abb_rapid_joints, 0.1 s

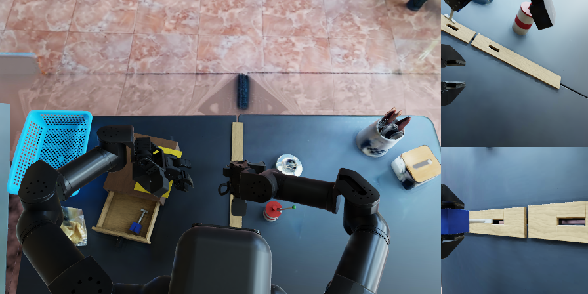R joints -64 -29 102 -96 61 -3 63, 475 -41 95, 53 3 -85, -5 100 0, 26. L joints -65 51 -96 -81 -2 -44 -48, 379 129 139, -21 -59 -78, -45 77 -46, 19. Camera 40 -1 1257, 40 2 -92, 8 -100 1
T_ROB_R: MoveAbsJ [-64.2,-28.5,102.2,-96.1,61.2,-3.0,62.6], vmax, fine, tool0;
T_ROB_R: g_MoveTo 25.5;
T_ROB_L: MoveAbsJ [-65.1,50.7,-96.0,-81.1,-1.9,-44.3,-47.9], vmax, fine, tool0;
T_ROB_L: g_MoveTo 19.1;

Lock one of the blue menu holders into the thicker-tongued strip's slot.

T_ROB_R: MoveAbsJ [-64.1,-28.3,102.2,-96.1,61.2,-3.0,62.7], vmax, fine, tool0;
T_ROB_R: g_MoveTo 0.0;
T_ROB_L: MoveAbsJ [-68.6,53.4,-99.0,-85.8,-5.4,-44.4,-47.7], vmax, fine, tool0;
T_ROB_L: g_MoveTo 20.3;
